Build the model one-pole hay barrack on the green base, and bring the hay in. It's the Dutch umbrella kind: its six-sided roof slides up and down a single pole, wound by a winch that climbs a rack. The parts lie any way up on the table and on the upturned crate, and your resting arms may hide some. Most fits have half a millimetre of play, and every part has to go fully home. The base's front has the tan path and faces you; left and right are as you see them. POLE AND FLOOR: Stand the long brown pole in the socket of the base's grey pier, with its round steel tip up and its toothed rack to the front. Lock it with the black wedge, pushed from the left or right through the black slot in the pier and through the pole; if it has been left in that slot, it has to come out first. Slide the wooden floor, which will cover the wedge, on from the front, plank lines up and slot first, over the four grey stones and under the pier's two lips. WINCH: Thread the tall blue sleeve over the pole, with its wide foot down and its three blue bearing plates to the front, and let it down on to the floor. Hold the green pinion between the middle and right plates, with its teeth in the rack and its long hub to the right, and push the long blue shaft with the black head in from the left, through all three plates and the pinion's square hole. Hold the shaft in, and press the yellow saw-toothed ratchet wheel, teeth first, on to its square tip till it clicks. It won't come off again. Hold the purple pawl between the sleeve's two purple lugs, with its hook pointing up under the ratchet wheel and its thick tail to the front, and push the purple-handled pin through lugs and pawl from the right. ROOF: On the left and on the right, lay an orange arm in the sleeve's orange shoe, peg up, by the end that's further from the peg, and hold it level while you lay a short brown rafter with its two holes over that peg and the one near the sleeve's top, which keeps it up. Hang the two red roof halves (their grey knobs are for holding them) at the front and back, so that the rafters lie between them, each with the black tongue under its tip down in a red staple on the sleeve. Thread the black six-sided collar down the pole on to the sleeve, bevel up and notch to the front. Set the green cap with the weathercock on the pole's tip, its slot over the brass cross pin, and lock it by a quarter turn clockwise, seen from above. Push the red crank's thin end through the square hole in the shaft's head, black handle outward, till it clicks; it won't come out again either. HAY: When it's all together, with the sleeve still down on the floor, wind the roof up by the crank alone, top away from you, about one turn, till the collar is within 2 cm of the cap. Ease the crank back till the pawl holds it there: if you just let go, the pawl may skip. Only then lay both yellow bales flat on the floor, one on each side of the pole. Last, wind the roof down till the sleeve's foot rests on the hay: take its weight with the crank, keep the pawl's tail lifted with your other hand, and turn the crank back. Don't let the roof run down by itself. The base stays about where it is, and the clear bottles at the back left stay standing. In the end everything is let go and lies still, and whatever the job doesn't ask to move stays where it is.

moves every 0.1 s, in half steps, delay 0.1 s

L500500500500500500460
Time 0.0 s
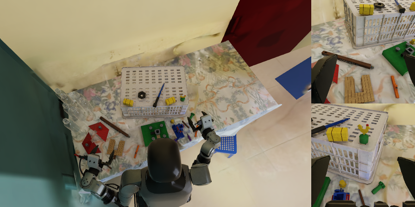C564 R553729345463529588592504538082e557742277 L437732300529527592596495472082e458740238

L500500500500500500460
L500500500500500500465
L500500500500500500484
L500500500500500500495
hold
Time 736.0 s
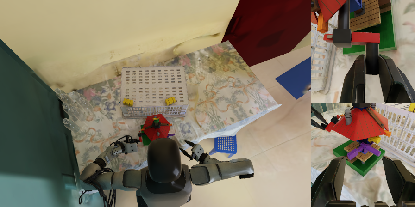C564 R535747307424526560563503578043e591698274 L473764316563562546513550414015e428707262

L504462499
L504462501
L503460505
L504460508
L503460511
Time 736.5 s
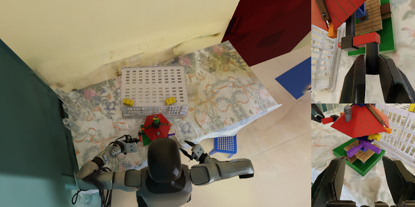C564 R535747307424526560563503578043e591698274 L473757316563563546513549414015e428699263

L502462515
L501462517
L500464519
L501464525
L499464529
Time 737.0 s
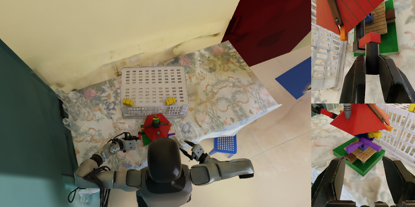C564 R535747307424526560563503578043e591698274 L473751317563564545513548413015e429693264

L499466531505498497490
L498468535505498497490
L497470537505498497490
L497472537508496496490
L497478537508496496490
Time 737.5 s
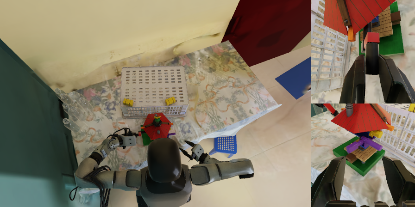C564 R535747307424526560563503578043e591698274 L473748322563564543512547413015e429695264

L497482537508496496490
L496484539507498498490
L495484536509496497490
L497486537512494495490
L498490535512492495490
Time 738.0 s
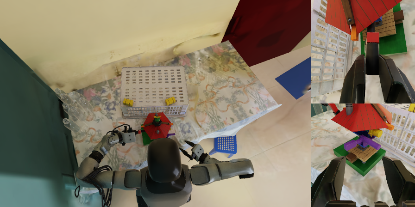C564 R535747307424526560563503578043e591698274 L472748324564565540510545411015e428700265

L497492537512492495490
L496494534509492497490
L495496530508492496490
L496498528508492496490
L496500526506490495490
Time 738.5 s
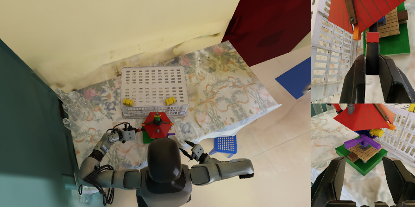C564 R535747307424526560563503578043e591698274 L472748328565564541509548413015e428704266

L494504525506490495490
L495506524505490497490
L493508523505490497490
L493510521503492497490
L494508519503490497490
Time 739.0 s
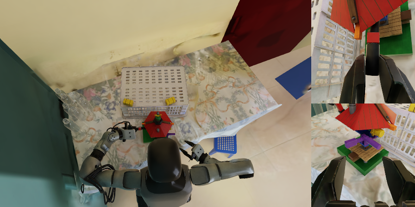C564 R535747307424526560563503578043e591698274 L473748330566562543510549414015e429706267

L492512519501490498490
L493514517501490498490
L493516517501490498490
L491518514501490498490
L491518514500490500490
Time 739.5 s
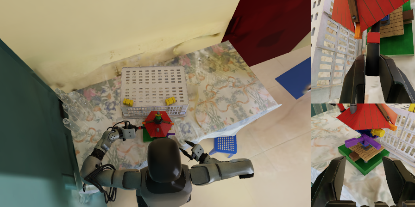C564 R535747307424526560563503578043e591698274 L473748331566561543510551414016e429708268

L492520512498490499490
L490518512498490499490
L490514512498490499490
L489512509498490499490
L489512509498488499490
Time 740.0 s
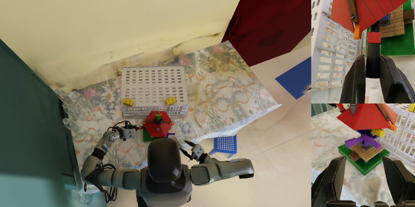C564 R535747307424526560563503578043e591698274 L473749332567561543509551414015e429709268

L489512509498488499490
L489512509498490499490
L489512509498490499490
L489512509498490499490
L488512511498490499490
L488512511498490499490
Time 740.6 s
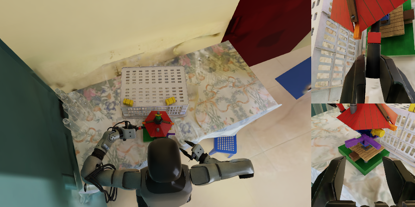C564 R535747307424526560563503578043e591698274 L473749331567560543510551414015e429709268

L488512511498488499490
L488512511497488501490
L488510511497488501490
L492506504498488499490
L497500497498490499490
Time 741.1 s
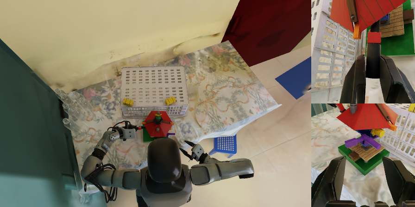C564 R535747307424526560563503578043e591698274 L473750331566561544510551414015e429709268

L500496492498490499490
L504484495503492499490
L503480497505494497490
L503478497507496498490
L501480496507496498490
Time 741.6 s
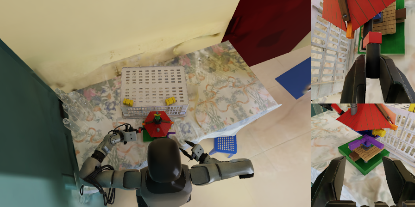C564 R535747307424526560563503578043e591698274 L473751327564564543513547413014e428705266

L502482494507496498490
L501484496507498498490
L501484496507498498490
L502486494
L500488494
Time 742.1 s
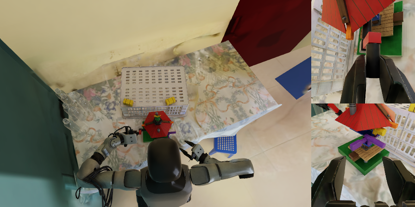C564 R535747307424526560563503578043e591698274 L473750324563562546515549414014e428701264

L501488498
L503488497
L503488497
L504490495
L504490495
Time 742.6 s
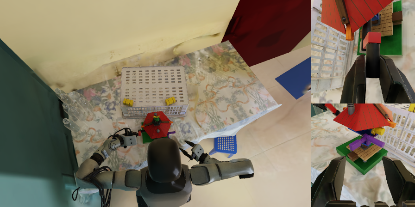C564 R535747307424526560563503578043e591698274 L473750322562563547516549414014e429697264

L506490494
L507490492
L507490492
L507490490
L509492490
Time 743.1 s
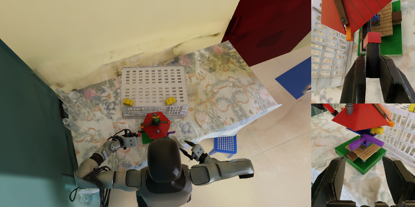C564 R535747307424526560563503578043e591698274 L473750321561563548516550415015e429694264

L510492488
L510492488
L510492486
L510494488
L511494491
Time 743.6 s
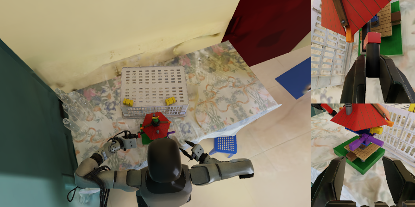C564 R535747307424526560563503578043e591698274 L473750319561563549516551415014e430691264

L510494495
L510494495
L510494495499504496490
L510494495
L510494495499504496490
L510494495
L510494495
L510494495
L510494495
L510494495
L510494495
L503494499499500496490
L496494505499496496490
L496488513
L494484519
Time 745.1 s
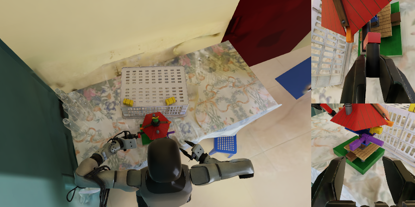C564 R535747307424526560563503578043e591698274 L473750319561562549518549415015e430691264

L496480528
L494478534
L494480532
L495478530506496500490
L496478532507496498490
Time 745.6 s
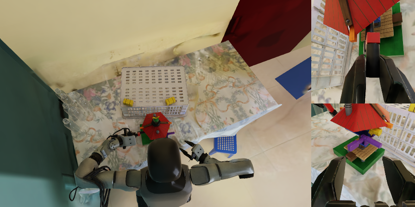C564 R535747307424526560563503578043e591698274 L472749322562564546516547413015e429694264

L496478532507496498490
L496480532507496498490
L497480530507496498490
L497480530507496498490
L496482528507498498490
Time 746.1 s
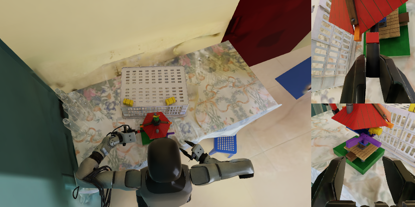C564 R535747307424526560563503578043e591698274 L472747326562564546517547413015e428698264

L496486526507498498490
L496488526507498498490
L497488524507496498490
L495490524507494498490
L496496520505496497490
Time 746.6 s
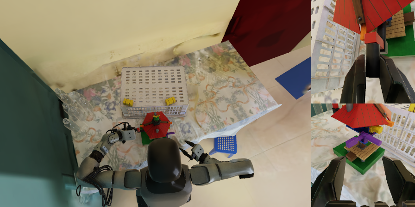C564 R535747307424526560563503578043e591698274 L471746329562563547516548414015e428701265

L498498520505496497490
L498498518505496497490
L498502514
L498504512
L498504512
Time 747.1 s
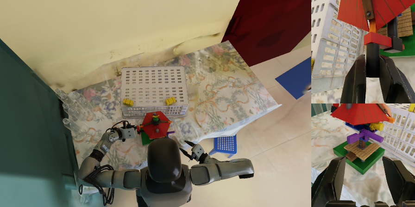C564 R535747307424526560563503578043e591698274 L470747332561562549518550415014e428704266

L498504512
L499504510
L500502506
hold
L501494504
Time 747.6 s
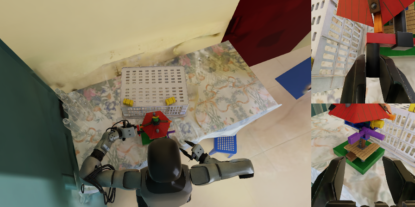C564 R535747307424526560563503578043e591698274 L470748333561562549519549415015e429706267

L501494504
L501494504
L501494504
L501494504
L501496504
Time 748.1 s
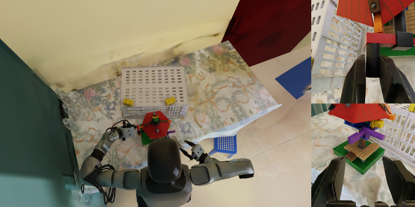C564 R535747307424526560563503578043e591698274 L470748333561562550519549415015e429706267

L501496504
L501496504
L501496504
L501496503
L501496503
L501496503
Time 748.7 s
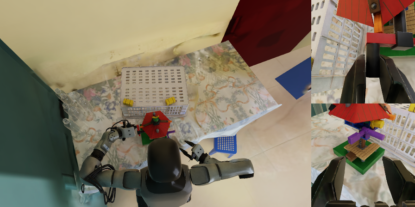C564 R535747307424526560563503578043e591698274 L470748333561562549519549415015e429707267

L501496503
L501496503
L499496502
L501496503
L499496502
hold
L501496503
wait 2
L501500504
L500504506
L498508506500502500490
L499510504
L499508502
L500510500500504500490
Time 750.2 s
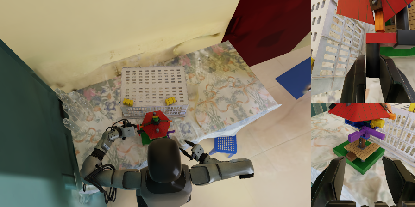C564 R535747307424526560563503578043e591698274 L470749334561562549518550415015e429708268

L500512500
L500512500
L501512498
L501512498498504499490
L501512498
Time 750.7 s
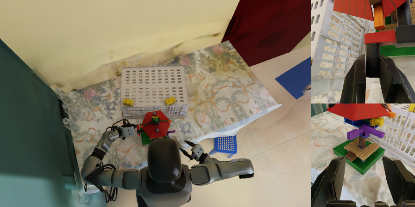C564 R535747307424526560563503578043e591698274 L470751335562561549517550415015e429710268

L501512496
L501508496
L501504496
L501504496
L501504496
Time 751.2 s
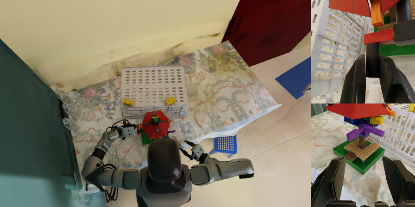C564 R535747307424526560563503578043e591698274 L470752334563561548516550415015e429711268

L501504498
L501504496
L501504498
L501502496
L501502496
hold
L501502496
L501502496
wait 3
L501500498
hold
L500496500
L500492500500502500490
L500488500
L500484500
L502482501
L503482499500502500490
L503484499
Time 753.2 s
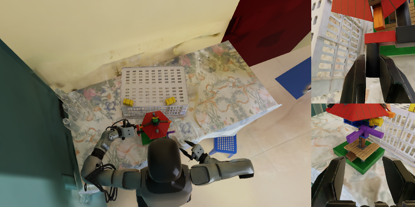C564 R535747307424526560563503578043e591698274 L470750334563562547515550414015e429709268

L503482497
L503484499
L503486499
L502488501
L502490501
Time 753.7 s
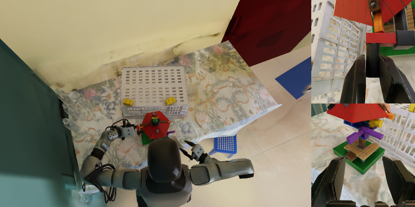C564 R535747307424526560563503578043e591698274 L470748333563563546515549414014e429707268

L501492503
L501492503
L501492503
L501492503
L501492503
L501492503
L501492503
L501492503
L501494503
L501494503
L501494503
L501494503
L501494503
L501494503
L501496503
L501496503
L501496503
